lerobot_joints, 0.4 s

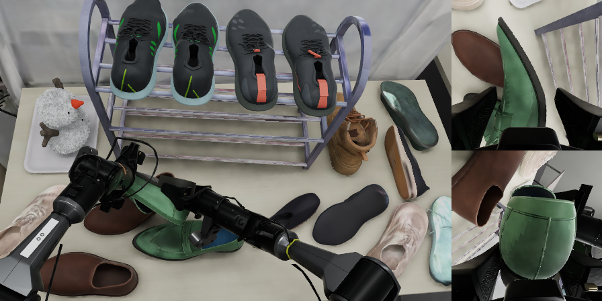R joints 39 93 -43 -24 -31 -110, 306 32 202, 54 78 -32, -32 54 78, 68. L joints -25 95 -71 5 52 -90, 344 151 183, 33 -7 -94, 84 -43 33, 85. Camera -3 6 1046, 43 -10 -90, -5 -99 9
{"right_j1.pos": 39.4, "right_j2.pos": 93.1, "right_j3.pos": -42.5, "right_j4.pos": -24.5, "right_j5.pos": -30.6, "right_j6.pos": -109.9, "right_grip.pos": 68, "left_j1.pos": -25.4, "left_j2.pos": 95.4, "left_j3.pos": -70.7, "left_j4.pos": 4.6, "left_j5.pos": 52.0, "left_j6.pos": -90.5, "left_grip.pos": 85}

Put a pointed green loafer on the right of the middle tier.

{"right_j1.pos": 39.2, "right_j2.pos": 92.7, "right_j3.pos": -42.1, "right_j4.pos": -23.7, "right_j5.pos": -31.3, "right_j6.pos": -109.9, "right_grip.pos": 28, "left_j1.pos": -26.3, "left_j2.pos": 90.4, "left_j3.pos": -77.5, "left_j4.pos": 4.6, "left_j5.pos": 64.7, "left_j6.pos": -90.5, "left_grip.pos": 85}
